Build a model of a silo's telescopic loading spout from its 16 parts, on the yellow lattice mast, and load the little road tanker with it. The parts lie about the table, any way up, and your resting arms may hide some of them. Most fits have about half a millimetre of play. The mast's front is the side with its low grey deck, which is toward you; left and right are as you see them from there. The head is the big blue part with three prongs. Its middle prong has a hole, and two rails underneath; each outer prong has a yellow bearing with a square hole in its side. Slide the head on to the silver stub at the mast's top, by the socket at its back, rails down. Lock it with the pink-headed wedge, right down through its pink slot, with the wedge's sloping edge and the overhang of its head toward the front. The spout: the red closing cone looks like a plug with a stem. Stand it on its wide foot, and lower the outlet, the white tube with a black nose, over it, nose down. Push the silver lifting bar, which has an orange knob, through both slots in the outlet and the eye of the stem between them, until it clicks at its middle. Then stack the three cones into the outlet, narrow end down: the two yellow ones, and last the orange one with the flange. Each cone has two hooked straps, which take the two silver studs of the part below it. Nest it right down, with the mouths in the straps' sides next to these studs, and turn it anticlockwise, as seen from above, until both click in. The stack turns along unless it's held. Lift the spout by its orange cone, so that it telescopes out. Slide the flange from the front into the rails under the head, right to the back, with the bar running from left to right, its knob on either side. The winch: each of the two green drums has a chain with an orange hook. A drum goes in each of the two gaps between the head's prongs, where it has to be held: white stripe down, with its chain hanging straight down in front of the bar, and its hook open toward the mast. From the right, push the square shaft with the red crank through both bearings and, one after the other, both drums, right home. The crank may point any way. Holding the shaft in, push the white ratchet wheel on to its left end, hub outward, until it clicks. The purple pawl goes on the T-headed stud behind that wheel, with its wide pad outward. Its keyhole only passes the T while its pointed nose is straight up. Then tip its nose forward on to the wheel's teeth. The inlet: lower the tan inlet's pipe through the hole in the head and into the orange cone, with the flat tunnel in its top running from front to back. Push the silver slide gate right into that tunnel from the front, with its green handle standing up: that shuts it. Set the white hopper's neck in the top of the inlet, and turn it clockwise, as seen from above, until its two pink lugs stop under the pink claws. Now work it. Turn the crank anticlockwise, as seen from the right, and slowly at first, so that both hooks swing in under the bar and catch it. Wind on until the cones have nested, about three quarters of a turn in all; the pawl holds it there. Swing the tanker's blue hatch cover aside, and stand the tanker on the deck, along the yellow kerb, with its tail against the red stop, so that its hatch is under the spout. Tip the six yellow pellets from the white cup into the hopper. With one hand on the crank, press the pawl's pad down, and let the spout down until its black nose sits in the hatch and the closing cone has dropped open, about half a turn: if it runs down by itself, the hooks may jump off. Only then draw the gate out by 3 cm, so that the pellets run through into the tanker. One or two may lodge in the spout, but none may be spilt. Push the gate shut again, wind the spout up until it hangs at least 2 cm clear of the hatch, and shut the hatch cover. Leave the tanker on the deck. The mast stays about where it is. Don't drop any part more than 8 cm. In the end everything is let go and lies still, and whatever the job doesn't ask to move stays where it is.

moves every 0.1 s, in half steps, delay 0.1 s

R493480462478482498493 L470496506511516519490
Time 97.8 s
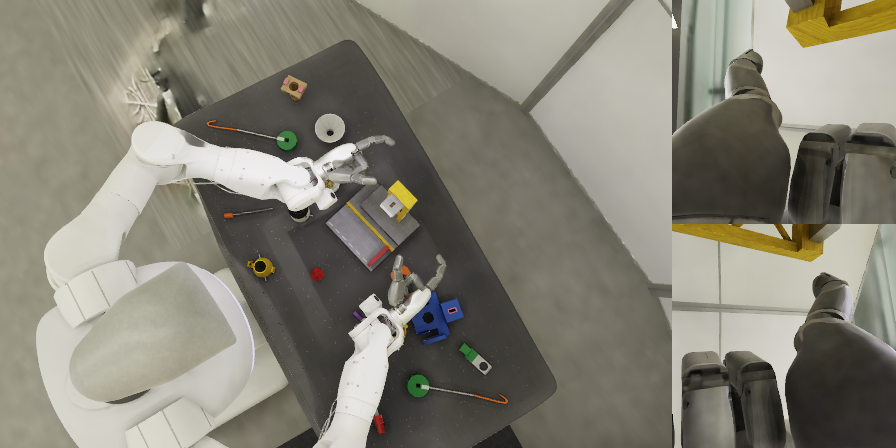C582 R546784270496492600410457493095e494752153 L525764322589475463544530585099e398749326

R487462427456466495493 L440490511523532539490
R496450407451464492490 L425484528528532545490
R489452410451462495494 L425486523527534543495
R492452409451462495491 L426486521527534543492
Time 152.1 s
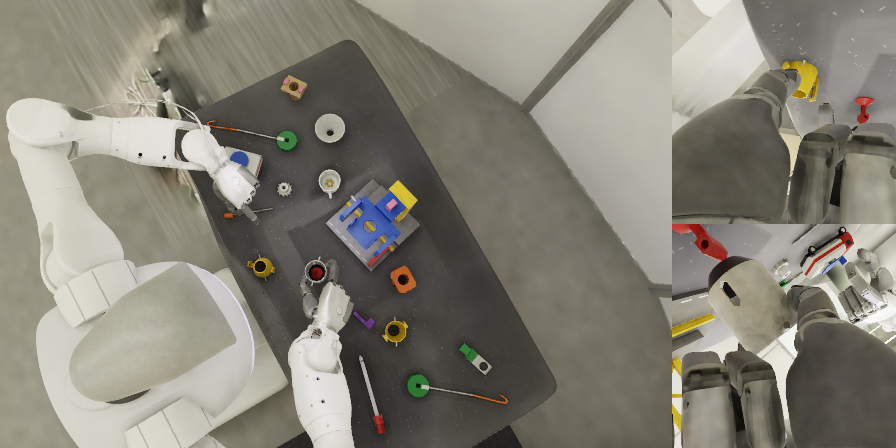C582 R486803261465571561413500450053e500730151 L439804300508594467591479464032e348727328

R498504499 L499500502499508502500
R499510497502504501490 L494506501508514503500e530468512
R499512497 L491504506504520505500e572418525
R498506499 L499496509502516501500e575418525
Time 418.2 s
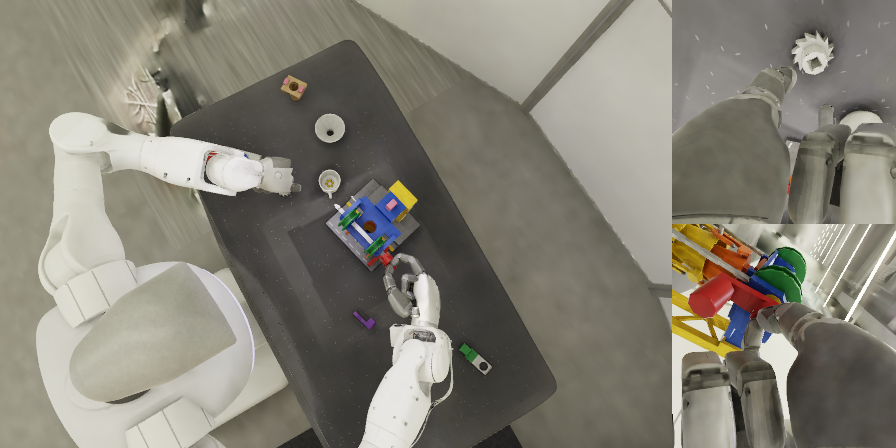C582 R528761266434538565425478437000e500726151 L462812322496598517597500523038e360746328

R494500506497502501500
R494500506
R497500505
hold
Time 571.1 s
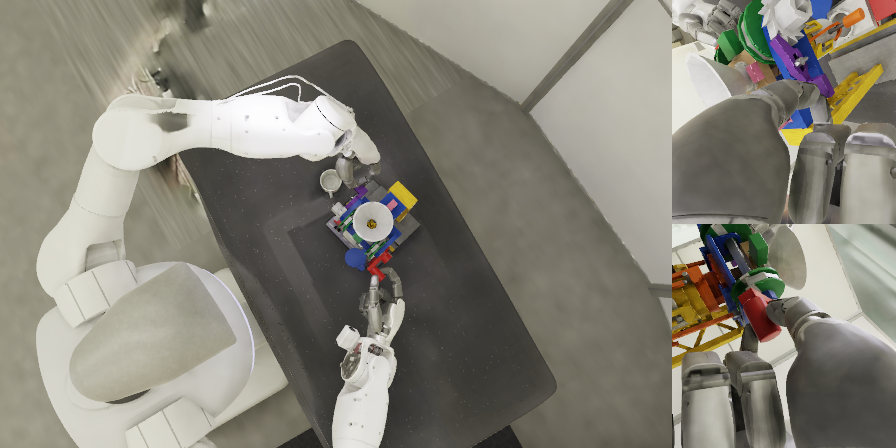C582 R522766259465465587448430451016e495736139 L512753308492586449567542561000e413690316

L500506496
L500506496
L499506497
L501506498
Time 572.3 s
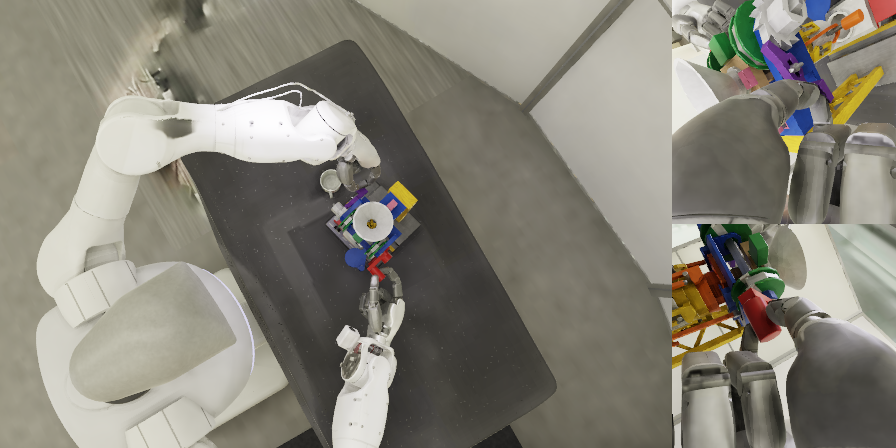C582 R522766259465465587448430451016e495736139 L512757307492586449567542561000e414689314

L504506500
L504506500
L503506502
L502504501
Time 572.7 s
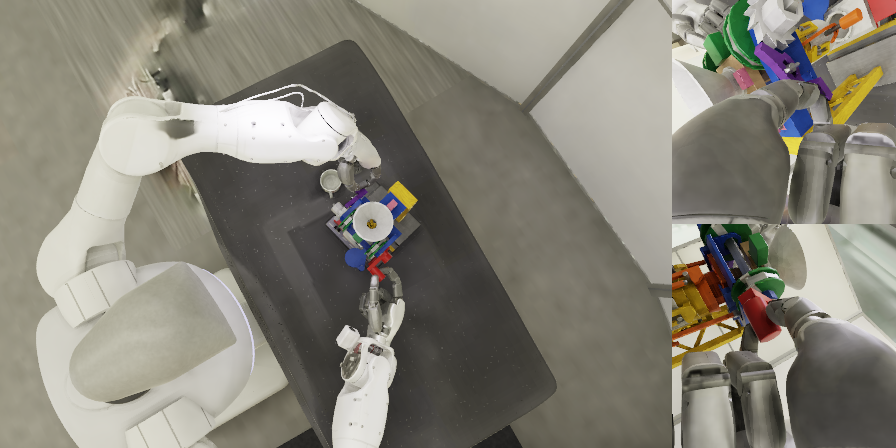C582 R522766259465465587448430451016e495736139 L513758307492586449567542561000e415690314

L502506501
L503506502e507498493
L504508500e510498492
L504504500
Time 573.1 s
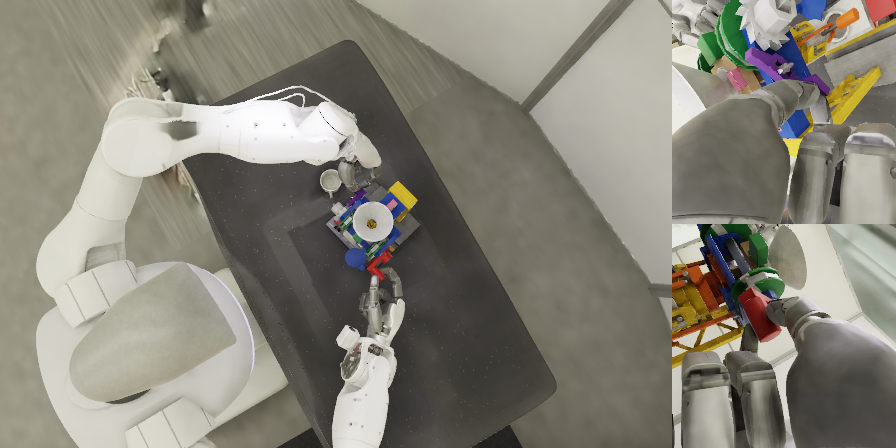C582 R522766259465465587448430451016e495736139 L513759308492586449567542561000e416690314

hold
hold
hold
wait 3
R497494498
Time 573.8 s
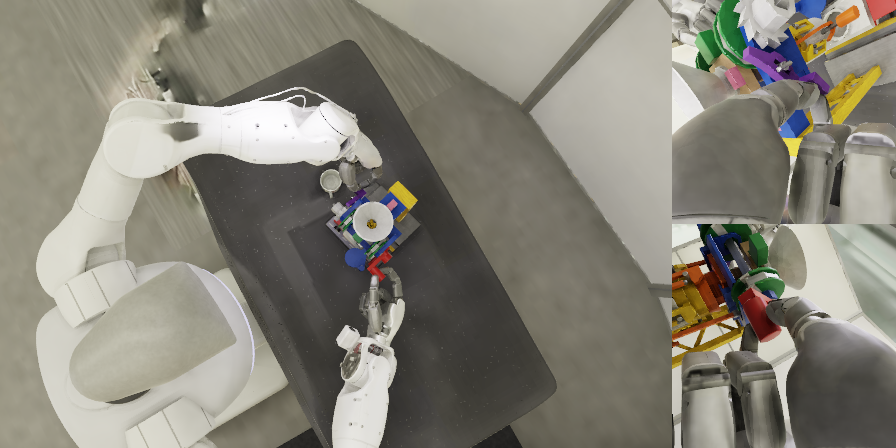C582 R522766259465465587448430451016e495735139 L514760308492586449567542561000e416690313

R496488495
R496482495
R496478495
R498474496
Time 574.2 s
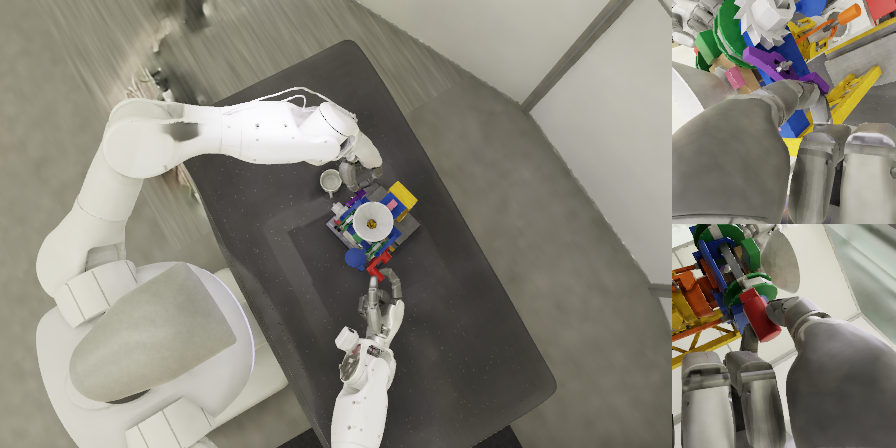C582 R521763259466465587448430451016e494734137 L514760308492586449567542561000e416690313

R500474500
R503474502
R505472503
R507474507
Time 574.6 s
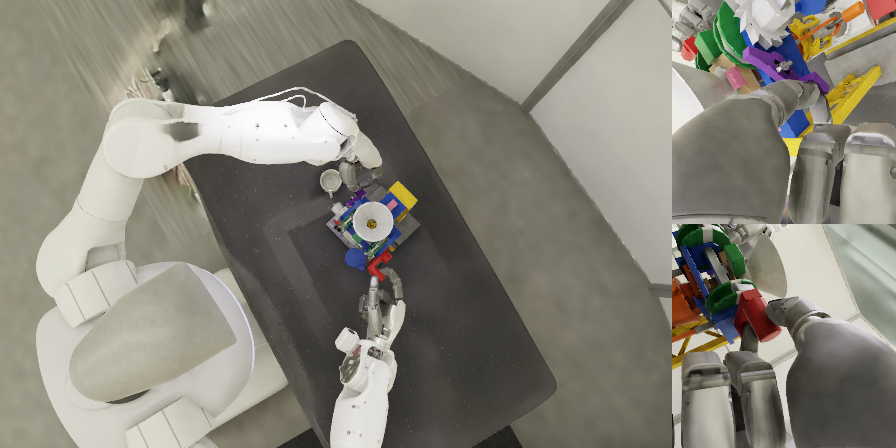C582 R522758259466465587448430451016e494733136 L514760308492586449567542561000e416690313

R509474508
R506484506
R502494504
hold
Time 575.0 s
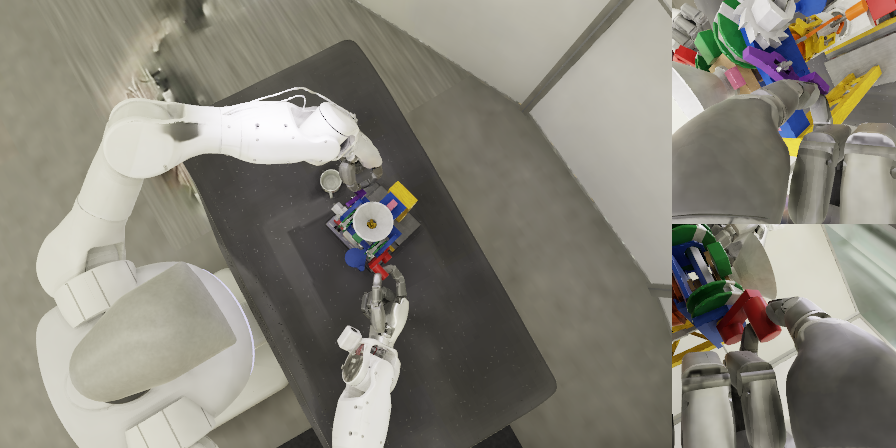C582 R523754260466465587448430451016e494732136 L514760308493586449567542561000e416690313

hold
hold
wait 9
R505492503
R509486508
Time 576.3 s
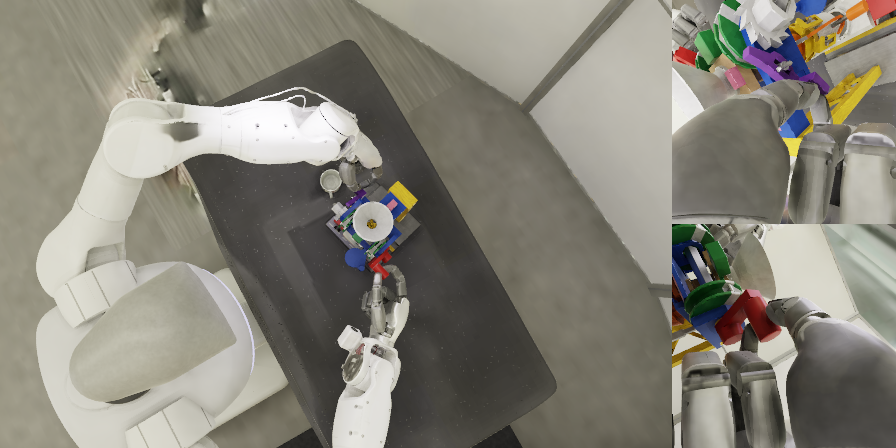C582 R523754260466465587448430451016e494732136 L514760308493586449567542561000e416690313

R512486510
R513488513
R515490514
R515492514
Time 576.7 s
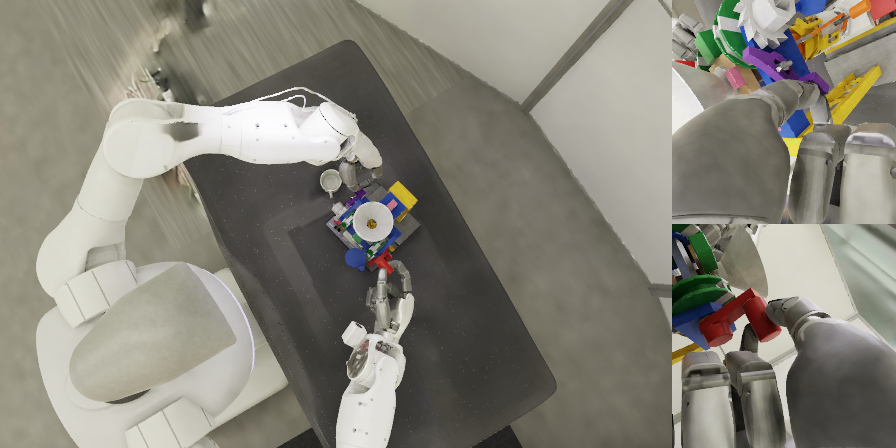C582 R526751263466465587448430451016e495731138 L514760308493586449567542561000e416690313

R516496515
R516498515
R509498508
R506500506
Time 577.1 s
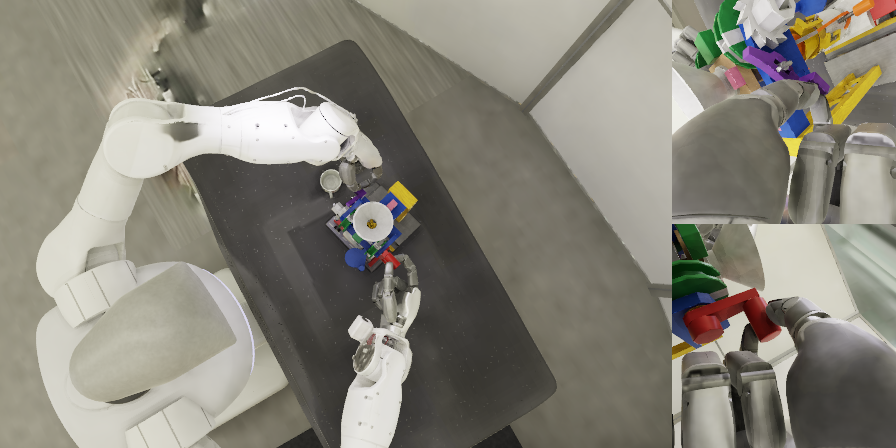C582 R529750265466465587448430451016e497731141 L514760308493586449567542561000e416690313

R509502508
R511502509
R511504509
R511504509
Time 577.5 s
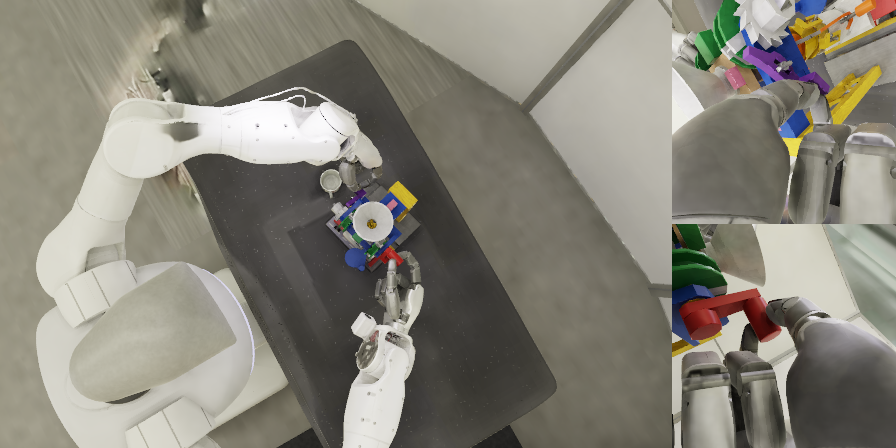C582 R531750267465465587448430451016e497732143 L514760308493586449567542561000e416690313

R509504508
R504504505
R504504505
R507506504
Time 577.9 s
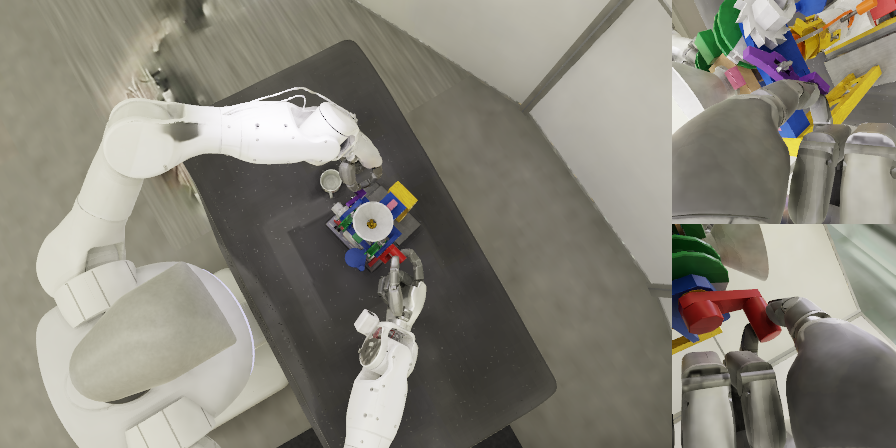C582 R532751269466465587448430451016e498732145 L514760308493586449567542561000e416690313

R507504504
R504504505
R504506505
R505506503
